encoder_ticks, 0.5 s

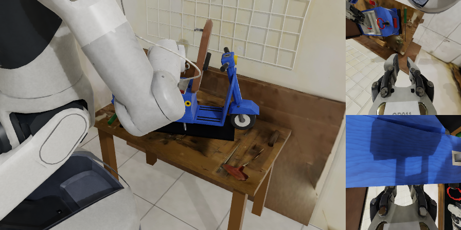R joints -75 -60 39 -95 119 5 -41, 406 -2 151, 41 55 -73, -80 60 0, 23. L joints 1 6 29 -125 130 -35 32, 271 298 312, 15 -41 -90, -55 72 -42, 20. Camera -219 -780 684, 54 64 -55, 76 -65 0
1198,1369,2492,968,3403,2110,1576,23,2054,2121,2379,621,3532,1651,2414,20

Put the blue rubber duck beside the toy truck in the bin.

1198,1365,2489,978,3399,2111,1583,12,2054,2121,2379,621,3532,1651,2414,20
